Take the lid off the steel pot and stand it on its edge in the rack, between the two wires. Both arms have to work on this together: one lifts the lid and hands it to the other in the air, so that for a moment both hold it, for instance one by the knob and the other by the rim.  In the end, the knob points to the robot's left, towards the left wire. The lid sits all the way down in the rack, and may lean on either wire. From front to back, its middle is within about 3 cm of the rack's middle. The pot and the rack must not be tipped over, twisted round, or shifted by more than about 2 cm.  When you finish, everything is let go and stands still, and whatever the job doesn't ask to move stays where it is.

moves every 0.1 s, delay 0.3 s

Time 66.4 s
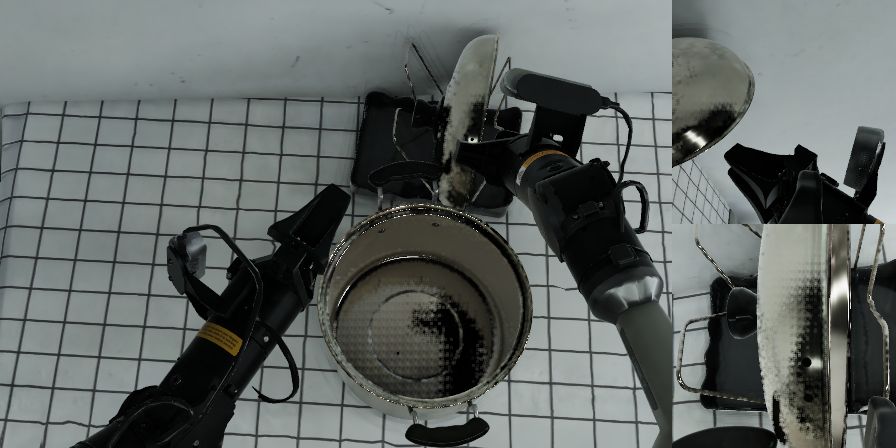C567 R545722362494579561597519486021 L500688332553507585516401498068

R500521511
R500518510
R500512507
R500511507
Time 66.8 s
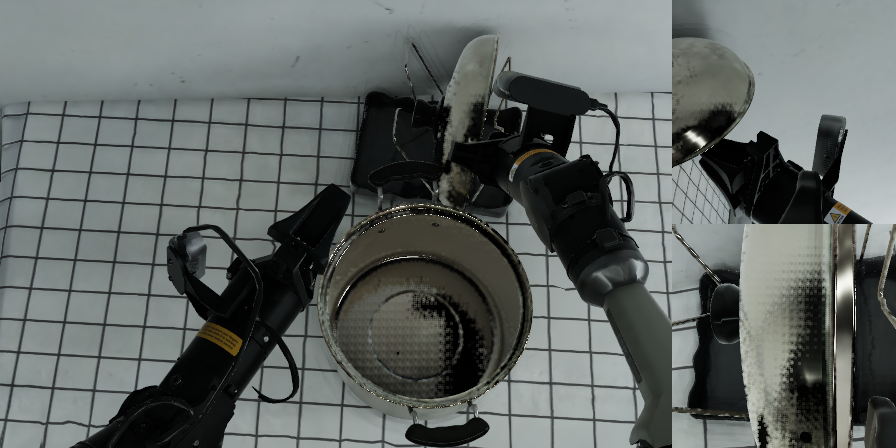C567 R545729365493580559597519486021 L500688332553507585516401498068

R500510508
R500511509
R500512509
R501511508
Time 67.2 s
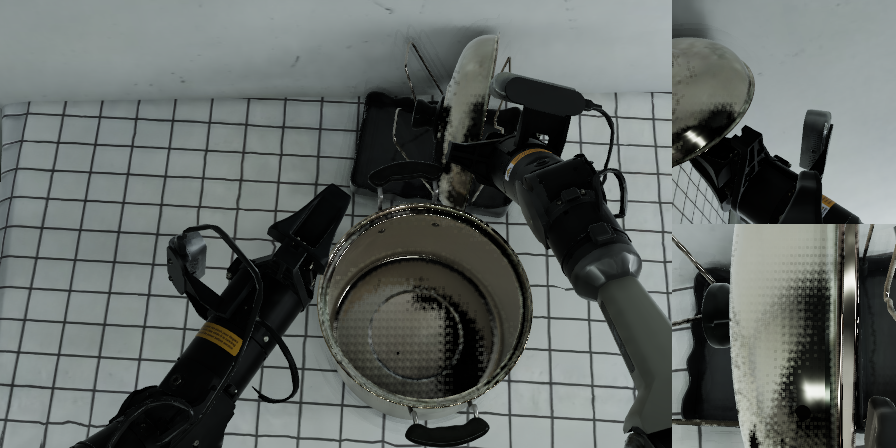C567 R544732367493580559597519486021 L500688332553507585516401498068

R501509506
R501507504
R500506504
R500505504
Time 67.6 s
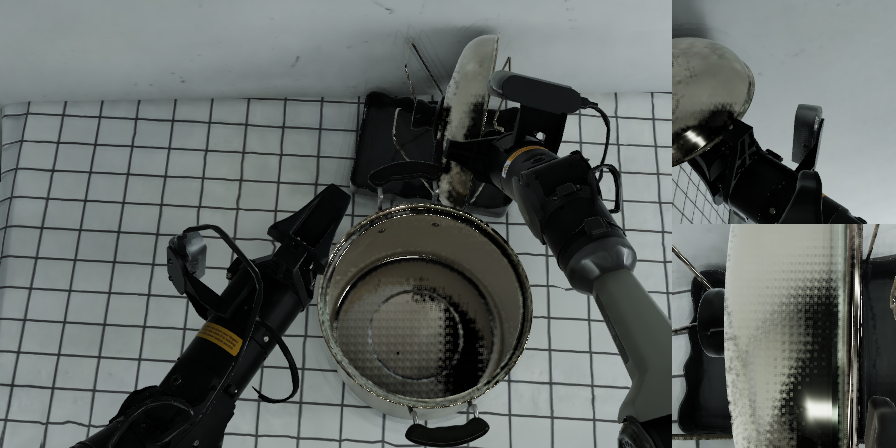C567 R544734368493581559597519485021 L500688332553507585516401498068

R500505503
R500505503
R500505503
R500504501
R499502500
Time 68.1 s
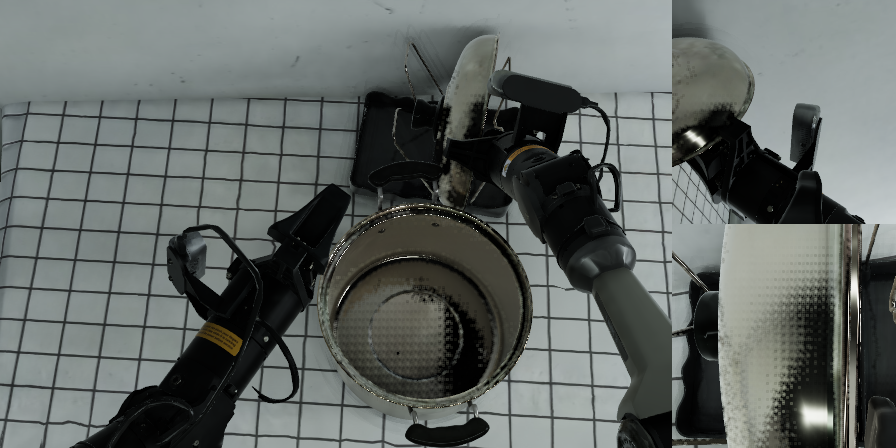C567 R545735369493580559597519485021 L500688332553507585516401498068

hold
hold
R500501499499501497489
R501502499498502494489
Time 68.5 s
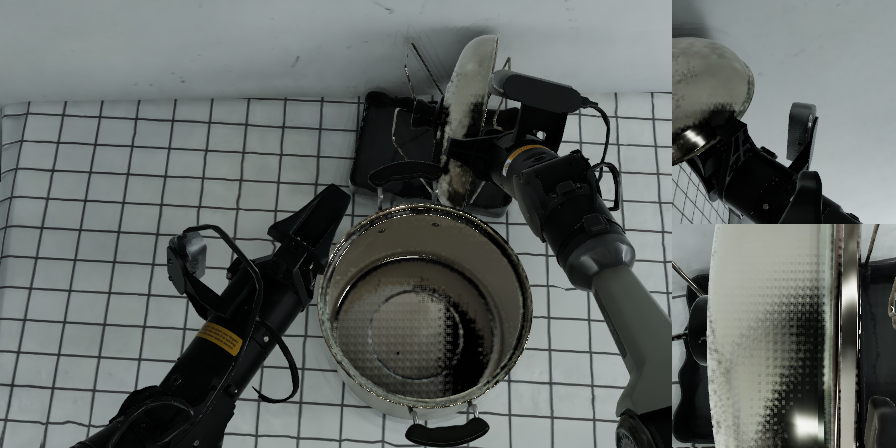C567 R545735370493580559597520485021 L500688332553507585516401498068

R502501499498503494485
R503501497498502496490
R505502497498502497500
R506502498499503499500
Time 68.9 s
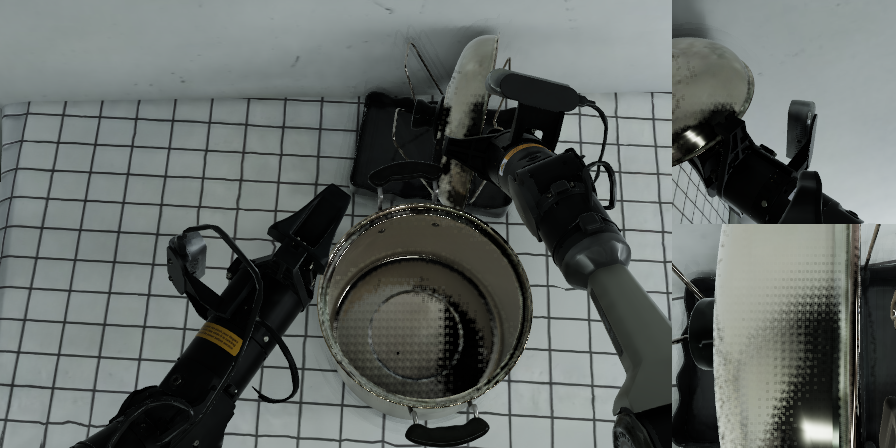C567 R544735370495580559597517485007 L500688332553507585516401498068

R506502498499503500500
R506500496498503499498
R507499494498503498498
R507500492498503498498
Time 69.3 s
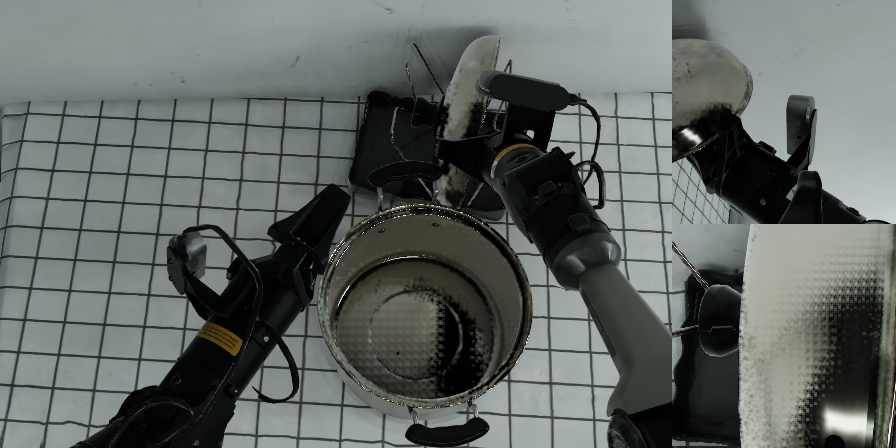C567 R543735370496581559598515486003 L500688332553507585516401498068

R508500491498502499498
R509501490
R509502489
R508502491
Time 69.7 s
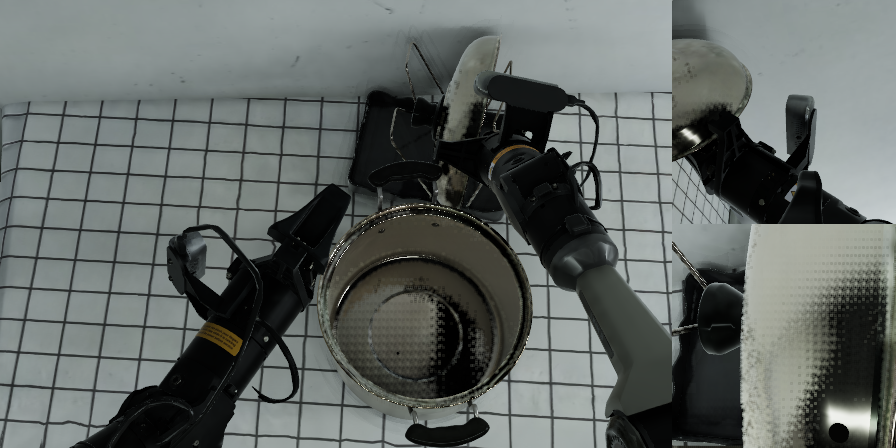C567 R543735369498581559598514485003 L500688332553507585516401498068

R506501493
R506501494
R505501495
R505501495
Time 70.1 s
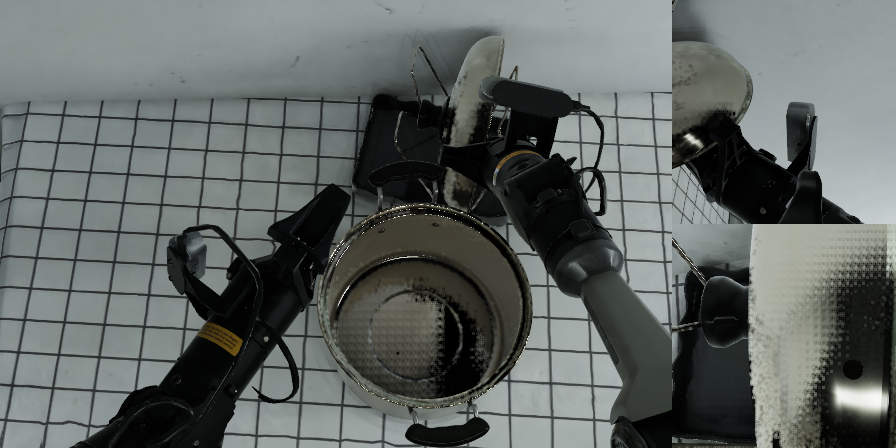C567 R544735368498581559598514485003 L500688332553507585516401498068

R505501495
R505501495
R504501497
R503501498
R502501499
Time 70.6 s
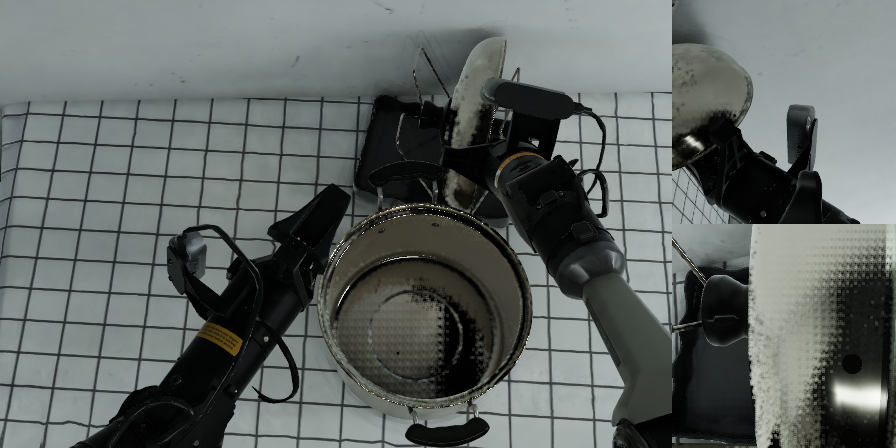C567 R545735367498581559598513484003 L500688332553507585516401498068

R501501499
hold
R498500500500497500498
R495498500500494501498
R494499500500492501498
R493501500500491500498
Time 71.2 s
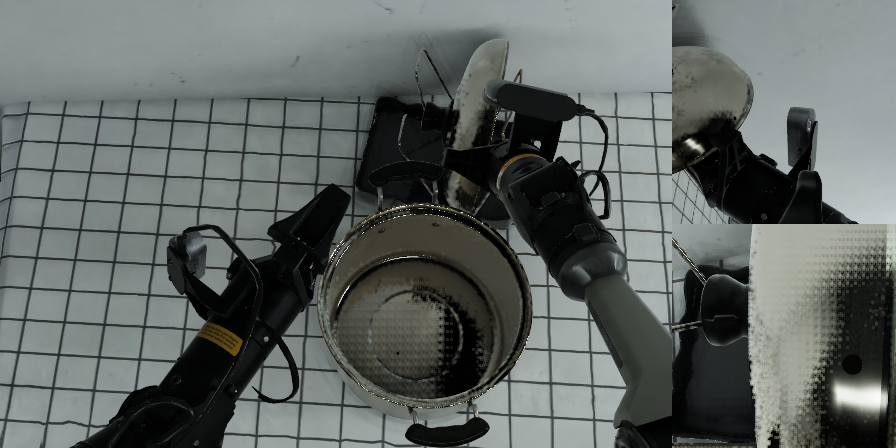C567 R545735367498581558598513484003 L500688332553507585516401498068

R492501501501493500498
R491501501501495500498
R491500502501496500498
R491501502501496500498
